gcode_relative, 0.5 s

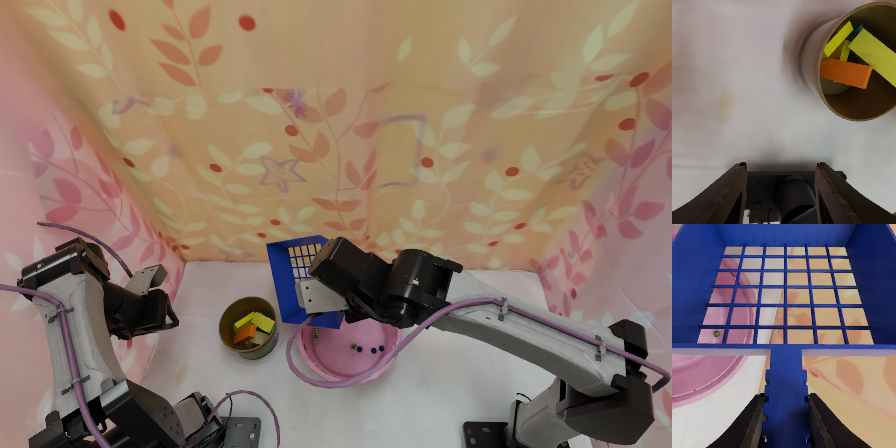R 220 31 303, 57 28 -78, 75 20 63, 20. L 167 389 221, 12 -19 -97, 15 -97 21, 35. Camera -83 23 859, 62 4 -79, 2 -100 -3

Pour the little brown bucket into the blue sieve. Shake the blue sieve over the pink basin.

T1 G91 G1 X-45.3 Y-87.7 Z-33.6 A13.8 B7.7 C-29.2 S0.0
T2 G91 G1 X0.0 Y0.0 Z0.0 A0.0 B0.0 C0.0 S36.0
